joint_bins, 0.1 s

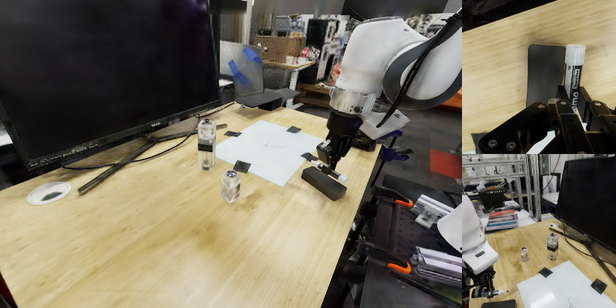R joints 2 -12 5 -168 2 156 25, 337 33 81, 0 0 -100, 37 93 0, 16. Camera 281 606 416, 46 -72 -52, -82 -57 5

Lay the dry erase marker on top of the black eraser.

126 130 127 127 126 131 129 0
